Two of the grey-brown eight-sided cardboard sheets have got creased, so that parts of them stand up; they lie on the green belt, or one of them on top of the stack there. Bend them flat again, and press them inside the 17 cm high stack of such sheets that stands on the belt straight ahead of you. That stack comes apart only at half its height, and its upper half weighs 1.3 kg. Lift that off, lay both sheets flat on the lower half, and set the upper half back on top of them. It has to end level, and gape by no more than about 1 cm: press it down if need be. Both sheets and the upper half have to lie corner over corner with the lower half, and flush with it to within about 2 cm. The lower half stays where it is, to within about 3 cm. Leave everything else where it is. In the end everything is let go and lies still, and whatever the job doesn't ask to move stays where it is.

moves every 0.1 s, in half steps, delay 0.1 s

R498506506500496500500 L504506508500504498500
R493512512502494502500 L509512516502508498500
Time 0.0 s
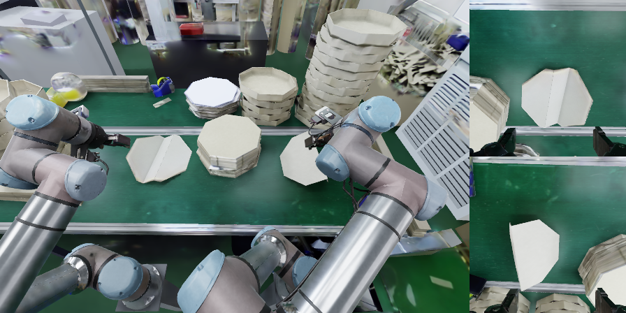C551 R579635372504587550400505500087 L397635372502587550400502501087

R491520520504490502500 L513518527502514496500
R489524525504486504500 L517524531504516496500
R489526527504486504500 L518526535504518496500
R487528527504484504500 L518528537504520496500
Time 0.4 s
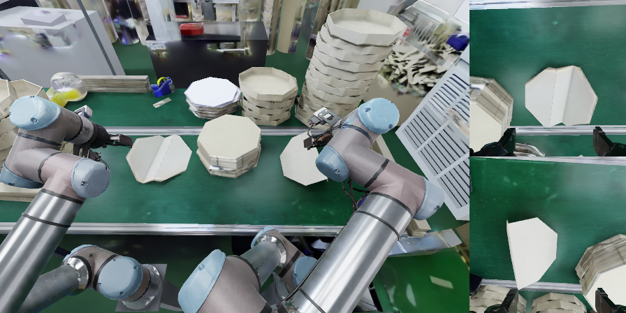C551 R579637374502586551400504496087 L398637374506586550400503506087

R487528527504486504500 L518526537504518496500
R487528527504484504500 L518526537504520496500
R487528527504484504500 L518526537504520496500
R487528529504484504500 L518528537504520494500
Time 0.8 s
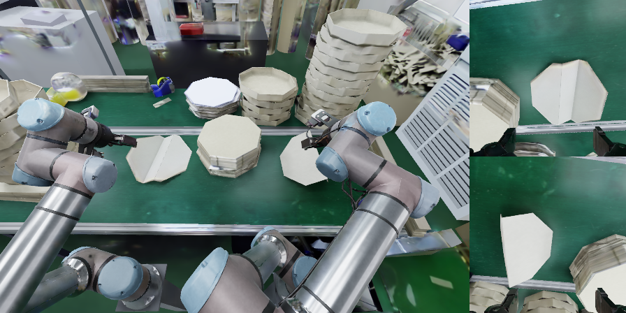C551 R577640377497585552400502490087 L401640378511585551401505514087

R487528529504484504500 L518528537504520494500
R487528529504484504500 L518528537504520494500
R487528529504484504500 L518528537504520494500
R489526527504486504500 L516526535504518496500
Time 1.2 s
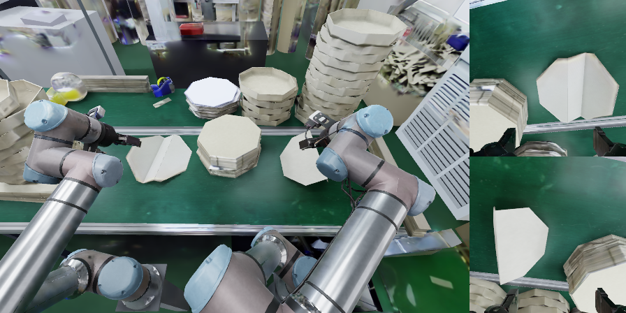C551 R576643380492585553401501484087 L403644383517584551403506522087

R489526527504486504500 L518526535504518496500
R489528525506486504500 L518526535504518496500
R487528527506486504500 L518526535504518496500
R487528527506484504500 L518528537504518496500
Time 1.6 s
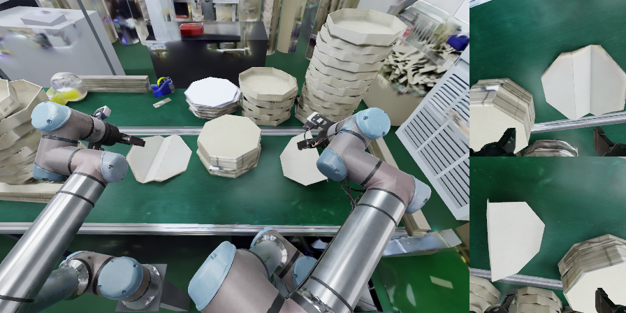C551 R574646383487583554402499478087 L405647387523583551405508530087

R487528527504484504500 L518528537504520494500
R487528527504484504500 L518528537504520494500
R487526527504486504500 L516526535504518494500
R487526527504486504500 L518526535504518496500
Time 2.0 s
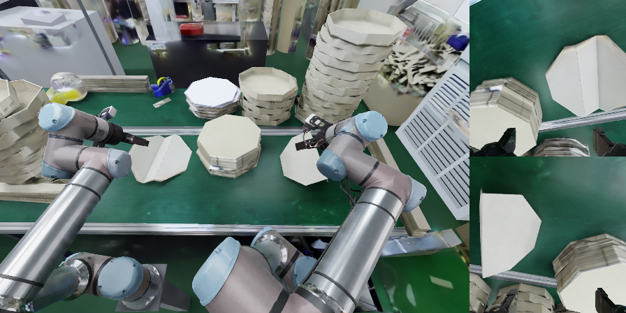C551 R573650387482582554404498472087 L407650391528582550408509537087

R487528527504486504500 L518526535504518496500
R487528527504486504500 L518526535504518496500
R487528527504484504500 L518526537504520496500
R487528527504484504500 L518528537504520496500
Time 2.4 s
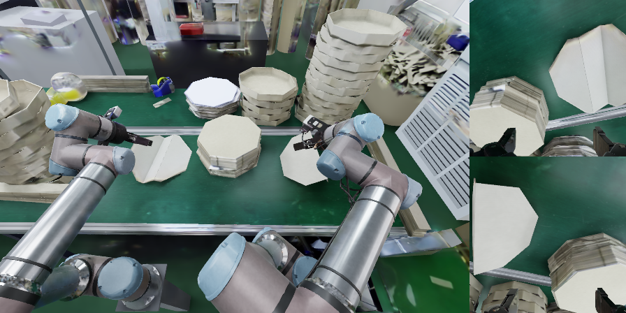C551 R571653390478581554406497467087 L410653395534580549411510545087

R487528527504484504500 L518528537504520494500
R487526527504486504500 L516524535504518494500
R487526527504486504500 L516524535504518494500
R487526527506486504500 L518524535504518496500
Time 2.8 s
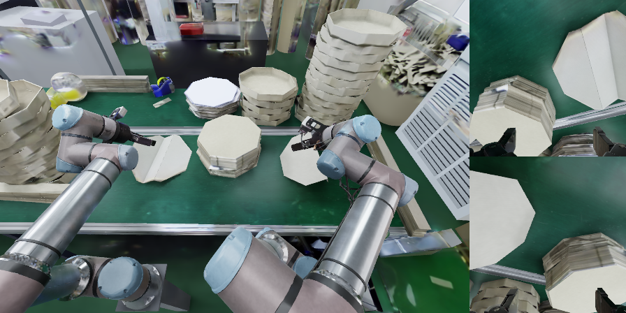C551 R570656393473580554408496461087 L412657400539579547415511552087

R487528527506484504500 L518524537504520496500
R487528527506484504500 L518524537504520496500
R487528527504484504500 L518524537504520496500
R487528527504484504500 L518524537504520494500
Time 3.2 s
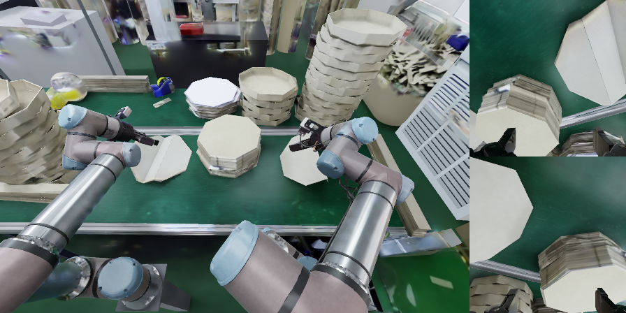C551 R568659396468578554411495455087 L414660404544578545420512559087

R489526525504486502500 L518524535504518494500
R489526525504486502500 L518524537504518494500
R487528527504486502500 L518524537506518496500
R487528527504484504500 L518524537506518496500
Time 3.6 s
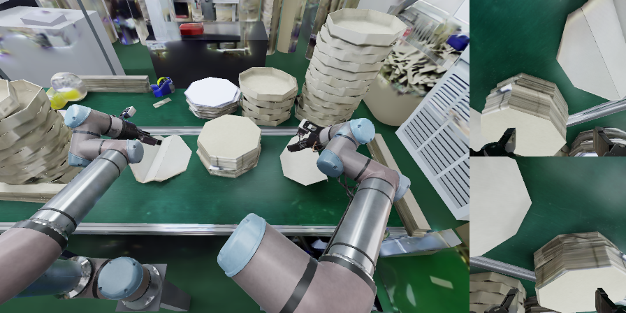C551 R567663399464577553414495450087 L416663408549576542425513565087

R487528527504484504500 L518524537506520496500
R487528527504484504500 L518524537504520494500
R487528527506484504500 L518526537504520494500
R487526527506486504500 L516524537504518494500
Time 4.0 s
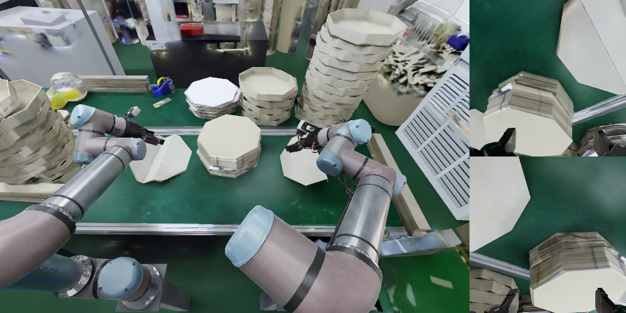C551 R565666403460575552417494444087 L418667412554574540431512571087

R487526527506486504500 L516524537504518496500
R487526527504486504500 L516524537504518496500
R487528527504486504500 L518524537504518496500
R487528527504484504500 L518526537504520496500
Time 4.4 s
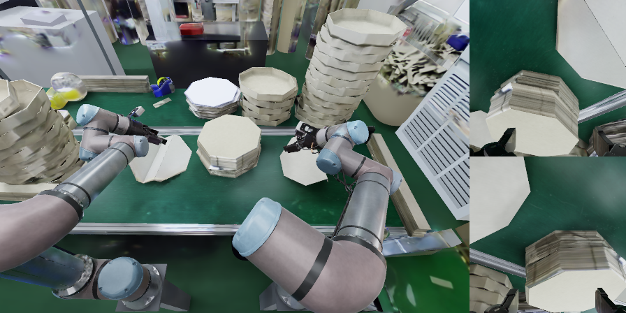C551 R564669406455574551421494439087 L420670416558572537437513576087

R489526527504484504500 L518526537504520494500
R487526527504484504500 L518526537504520494500
R489524527504486504500 L516524535504518494500
R489524527506486504500 L516524535504518496500
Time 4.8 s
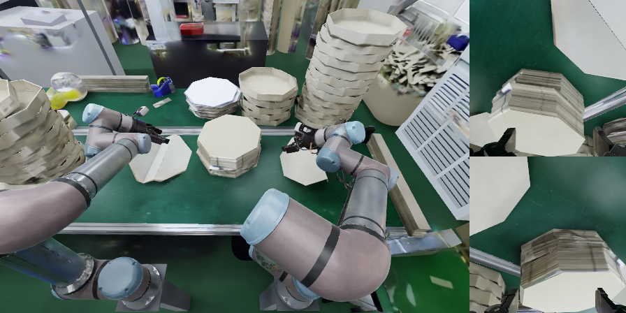C551 R562673409451572549425493434087 L423673421563571533443513581087

R489524527506486504500 L516524535504518496500
R487526527506484504500 L518526537504518496500
R487526527506484504500 L518526537504520496500
R487526527504484504500 L518526537504520494500
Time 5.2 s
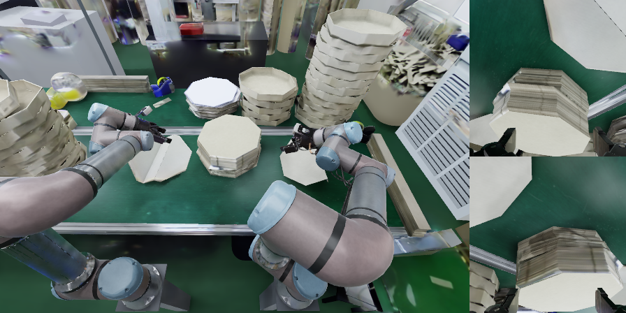C551 R561676412447570547429493430087 L425676425566569529450512586087

R487526529504484504500 L518526537504520494500
R489526527504486502500 L516526535504518494500
R489526527504486502500 L516526535504518496500
R489526527504486502500 L516526535504518496500
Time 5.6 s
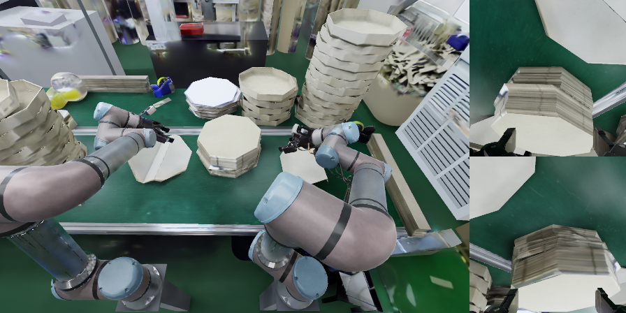C551 R560679415443569545434493425087 L427679429570567524457512590087

R487526527506486504500 L518526537504518496500
R487526527506484504500 L518526537504520494500
R487526527506484504500 L518526537504520494500
R487528527504484504500 L518526537504520494500
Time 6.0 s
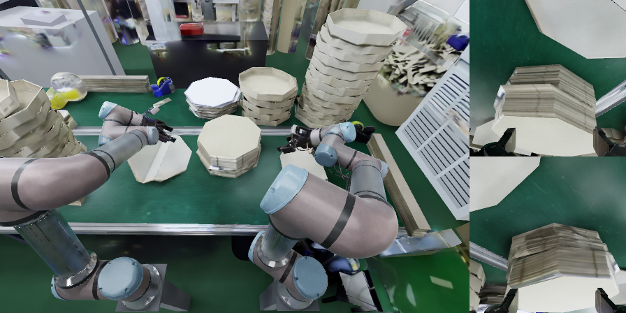C551 R558682418439567543439494421087 L429683433573566520465511593087

R487526525504486504500 L516526535504518496500
R489526527504486504500 L516526535504518496500
R489526527504486504500 L518526535504518496500
R489526527504486504500 L518526535504518496500
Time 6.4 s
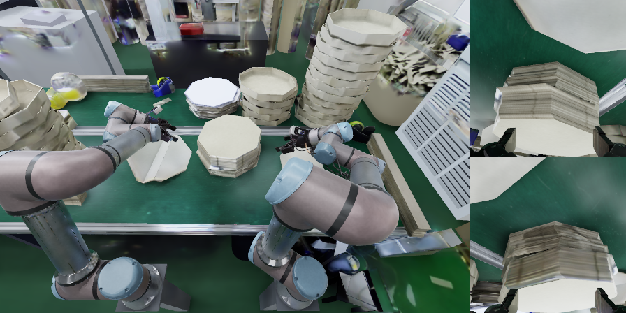C551 R557686422435565540444494418087 L431686437576564515472510596087

R487526527504484504500 L520526537504520494500
R487528527504484504500 L520528537504520494500
R487528527504484504500 L520528537504520494500
R487526525504486504500 L518526535504518496500
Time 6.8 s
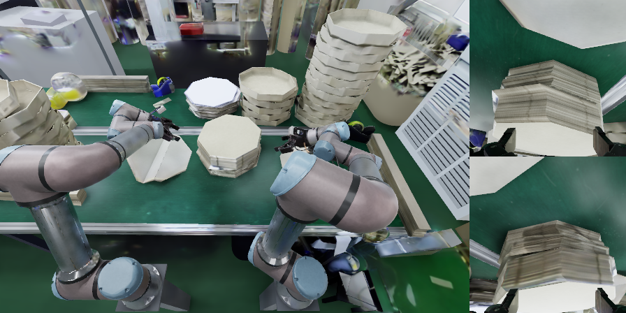C551 R555689425432564537449495414087 L433689442578562510480509598087

R487526527504486504500 L518526535504518496500
R487526527504486504500 L518526535504518496500
R487526527506486504500 L518526535504520496500
R487526527506484504500 L518526535504520494500
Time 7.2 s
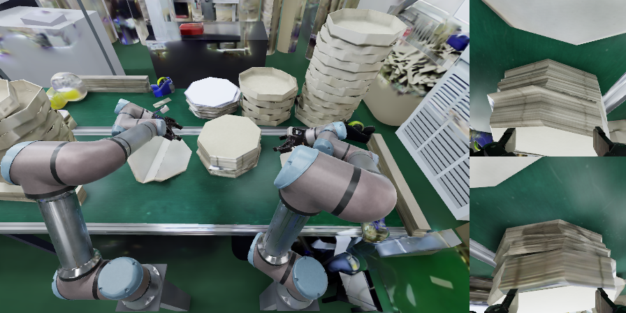C551 R554692428429562533454495411087 L435692446579561505488507599087

R487528527506484504500 L518526537504520494500
R489528527504484504500 L520528537504520494500
R489526525504486504500 L518526535504518496500
R489526525504486504500 L518526535504518496500
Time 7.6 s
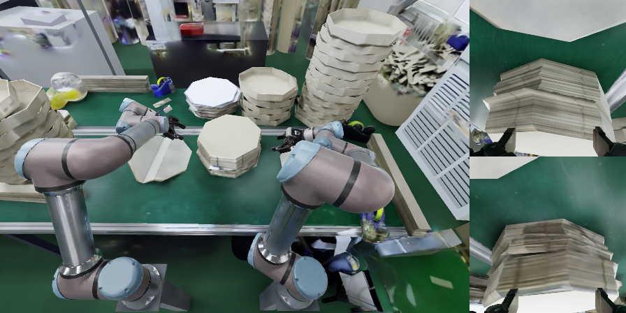C551 R552695431426560530460496408087 L437696450581559499496506600087

R489526525504486504500 L518526533504518496500
R489524525504486504500 L517524531504518496500
R489522523504488504500 L517522531502516496500
R489522521504488504500 L515522529502516496500
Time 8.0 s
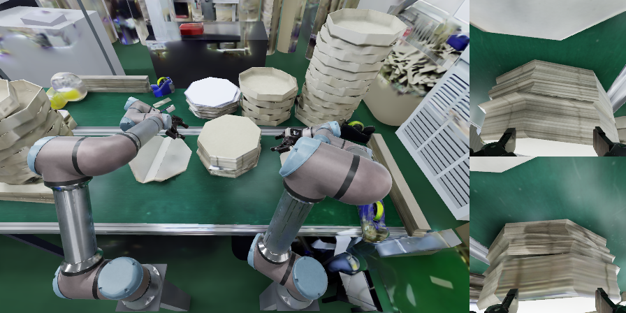C551 R551698434423558527465497406087 L439699454581558494504504600087

R491520520504490502500 L515520527502514496500
R491518518504490502500 L513518523502512496500
R491516516502492502500 L511516521502512496500
R493514516502492502500 L511514519502510496500
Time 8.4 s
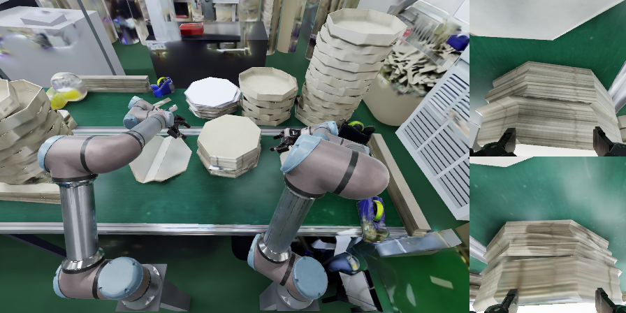C551 R550701436421557524470498405087 L441701457582556490510503599087

R493510512502494502500 L509510514502508498500
R495510512502494502500 L507510514502508498500
R496510510502494502500 L507510512502506498500
R496510510 L507510512502506498500
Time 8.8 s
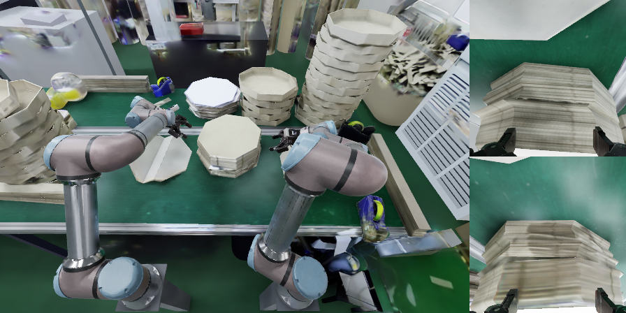C551 R549702438420556522472499404087 L442703459582556487514502599087

R496508510 L507508512502506498500
R496508508502496502500 L507508510502506498500
R496508508 L506506510
R496506508502496502500 L506506510
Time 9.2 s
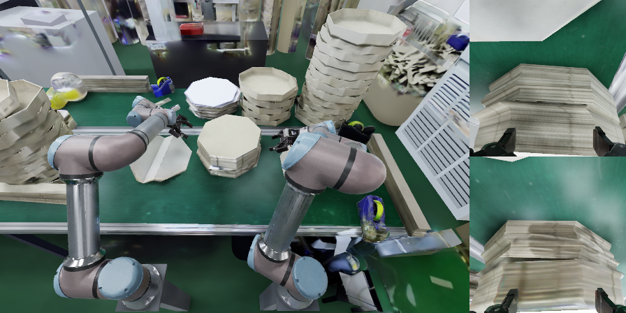C551 R549703439420556521474499403087 L442704460582555486516501599087

R496506508 L506506508500504500500
R496506506500496500500 L506506508
R498506506 L506506508500504500500
R498506506 L504506506
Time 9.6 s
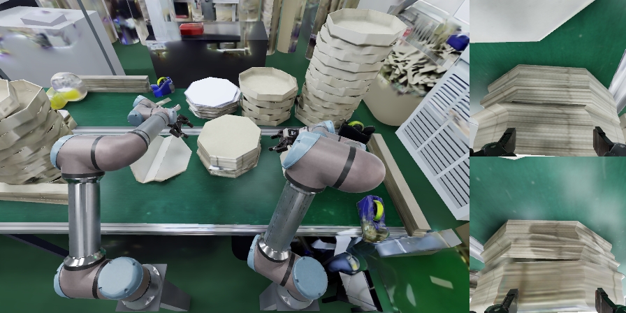C551 R549704440419555520475499403087 L443704461582555485517501598087

R498506506500496500500 L504506506500504498500
R498506506 L504506506
R498506506 L504506506502504498500
R498504504 L504504506
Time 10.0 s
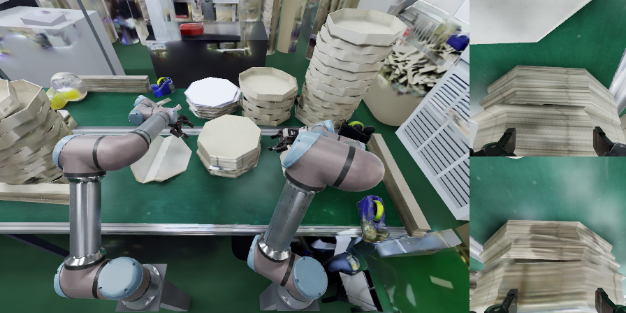C551 R548705440419555519476499403087 L443705462582555484519501598087

R498504504502496502500 L504504506502504500500
R498504504 L504504506
R498506504 L504504506500504500500
R498504504 L504504506
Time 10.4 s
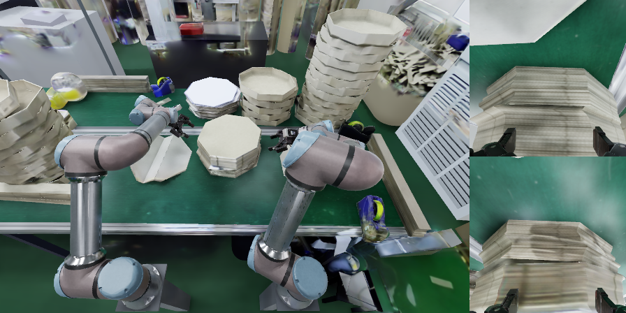C551 R548705441418555518478500403087 L443705462582555483520500598087

R498502502 L504504504
L502502504
L502502502
hold
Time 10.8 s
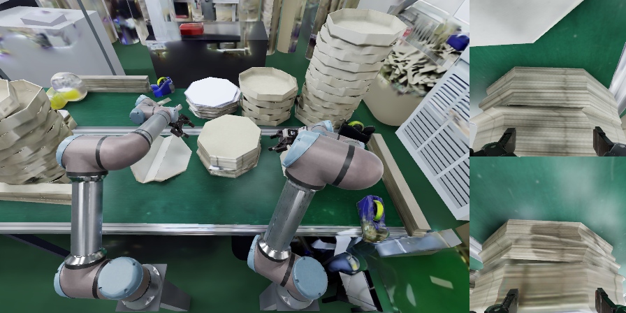C551 R548706441418554518478500402087 L444706463582554482521501598087

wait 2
R492504502 L510504498
R484506503 L516506497
R478508503 L522508495
R474510503 L526508493
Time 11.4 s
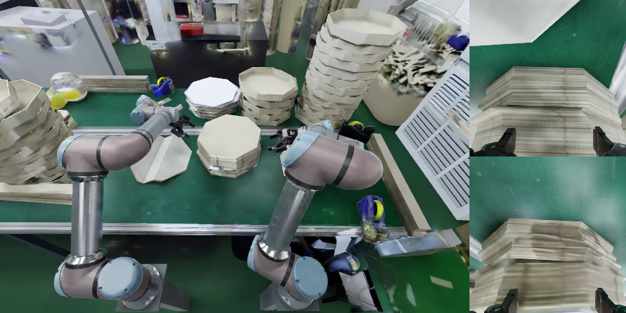C551 R547706441418554518478500402087 L445706463582555482522501598087

R474510503 L526506493
R474510503 L526504493
R476508501 L524502493
R478508501 L522502493
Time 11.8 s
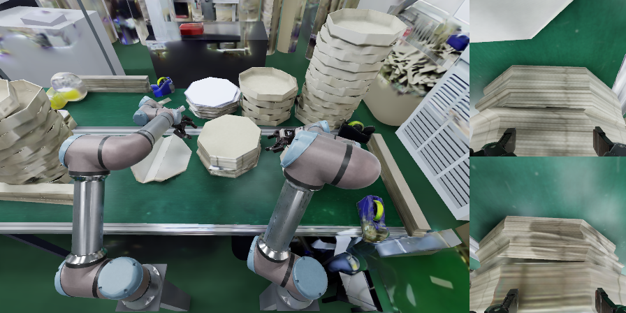C551 R544707442418554518478500402087 L448708462582555481522501598087

R482506501 L518500495
R484506501 L516500495
R484506501 L516498495
R484504501 L514498495
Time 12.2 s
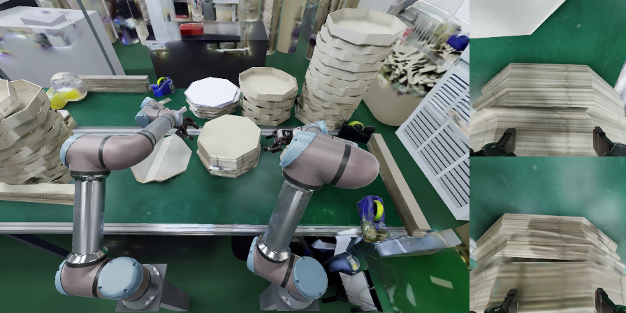C551 R542707442418554518478500402087 L450709462582555481522501598087

R486504501 L514498497
R486504499 L512498497
R488504499 L512498497500502500500
R490504500 L510498496
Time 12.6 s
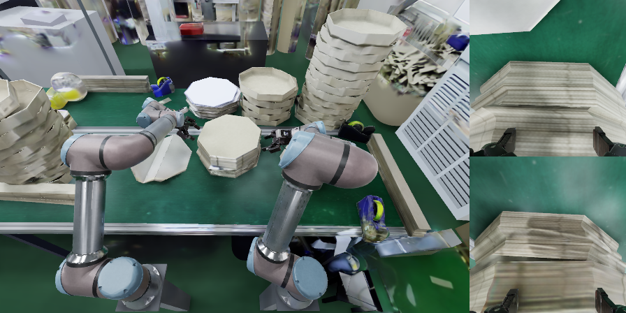C551 R540708442418554518478500402087 L452709461582555481522501598087

R490504500 L510498496
R492504500 L508498498
R494502500 L506498498
R494502500 L506498498
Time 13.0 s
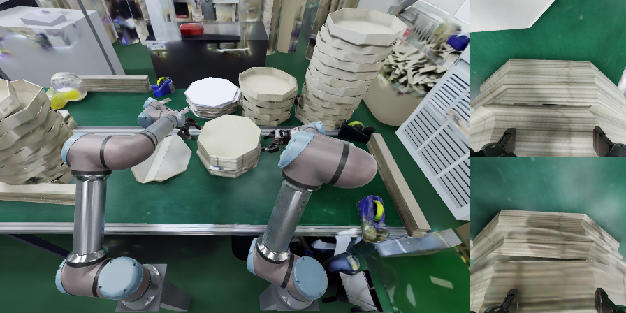C551 R539708442418554518478500402087 L453709461582555481522501597087

R494502502 L506498498
R492502502 L508498498
R492502502 L508498498
R492502502 L508498496
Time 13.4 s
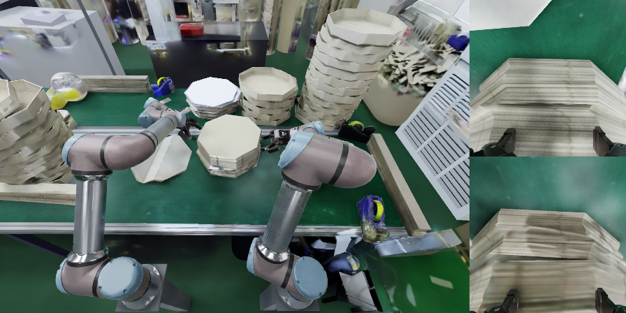C551 R538708442418554518478500402087 L454709461581555481523501597087

R492502500 L506498498
R492502500 L506496496
R492502500 L506496498
R494500500 L506494498
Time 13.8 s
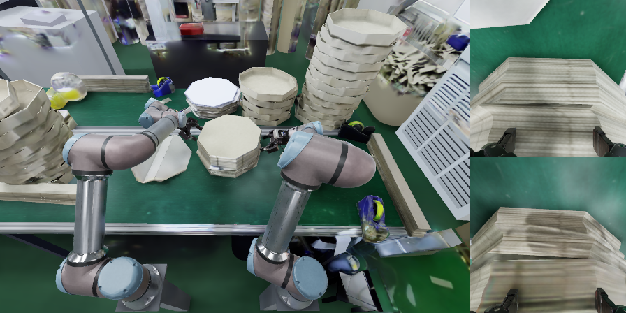C551 R537708443418554518478500402087 L455709461581555481523501597087

R496500500 L504494498
R496500500 L502494498
R496500500 L502494498
L500496498
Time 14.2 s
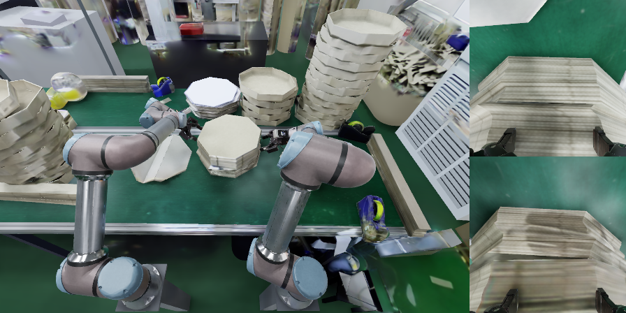C551 R537708443418554518478500402087 L455709460581555481523501597087

L500496500
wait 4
L500500500
R496500500 L502500500
R496500500
R494500500 L504500500
R494500500
R496500500
R496500500
hold
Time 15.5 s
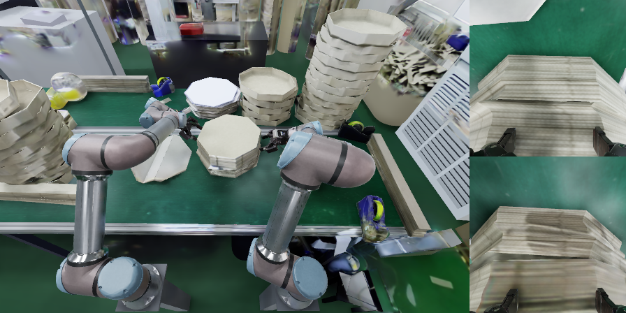C551 R536708443418554518478500402087 L455709460582555481522501598087

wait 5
L504500498
L504500498
L504500498
L504500498
L504500498
L504500498
L504500498
L504500498
R494502500 L506502496
R494502500 L506502496
R494500500 L508502496
R494498500 L508500496
R494488500 L508490496
R496478500 L508480496
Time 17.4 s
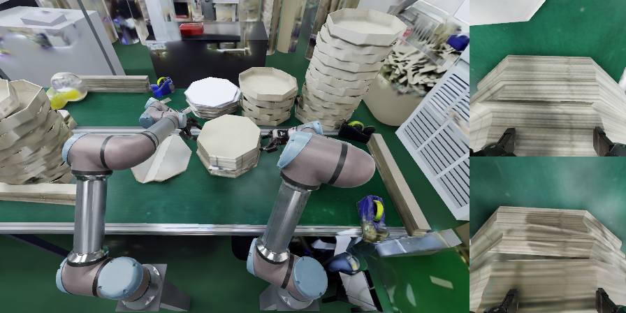C551 R536708443418554518478500402088 L455709460582555481522501598088

R494468492 L506470490
R497456486 L507458482
R495458478 L507460474
R497464470 L508466464
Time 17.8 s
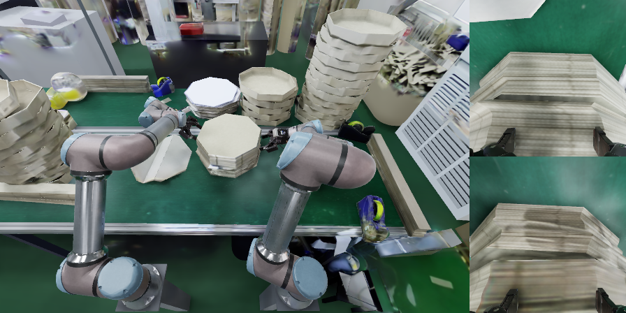C551 R536706442418554518478500402088 L455706460581555481522501598088

R498472466 L508476460500500498500
R498482462 L508484456
R498486460 L508488452
R498492458 L508492450
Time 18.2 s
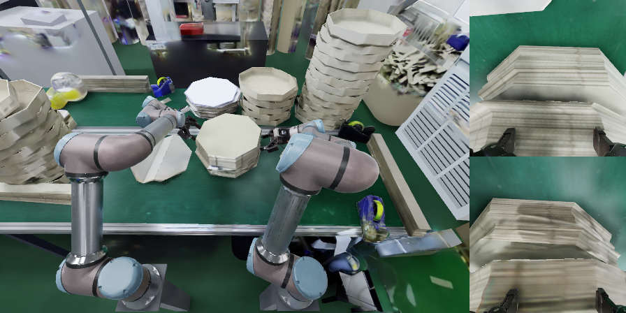C551 R536703438418554518478500402088 L455703455582555481522501598088

R498494464 L510494456
R498494464 L510496456500498498500
R496494462500498500500 L510496454
R496494460 L510496452
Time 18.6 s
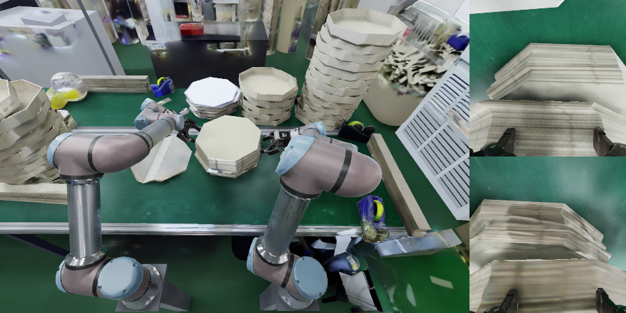C551 R536702433418554518478500402088 L455703450582555482521501598088

R496496464 L510496458
R496496464 L510496456
R498496462 L508496454
R498494460 L508496452
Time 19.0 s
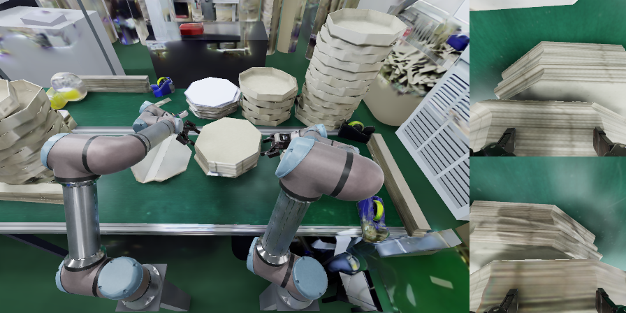C551 R536702429418555517479499402088 L455703445582555483520501598088

R498494464 L508496458
R498494464 L508496456
R498496462502498500500 L508496454500500500500
R496496460 L508496452
